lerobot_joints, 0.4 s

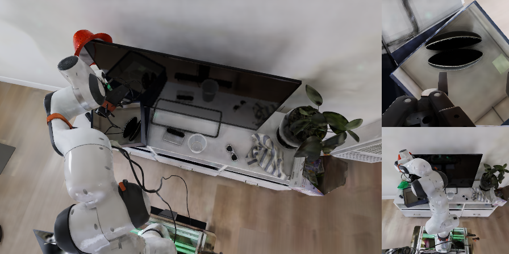R joints 18 13 19 -98 -9 106 -30, 514 322 438, -5 -13 -99, -94 34 0, 54. Camera 253 -111 1329, 30 8 -95, 27 -96 0
{"j1.pos": 17.6, "j2.pos": 13.5, "j3.pos": 18.6, "j4.pos": -97.9, "j5.pos": -9.5, "j6.pos": 106.5, "j7.pos": -30.4, "grip.pos": 62}

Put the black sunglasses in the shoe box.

{"j1.pos": 13.6, "j2.pos": 7.2, "j3.pos": 16.2, "j4.pos": -108.6, "j5.pos": -7.4, "j6.pos": 112.6, "j7.pos": -35.5, "grip.pos": 62}
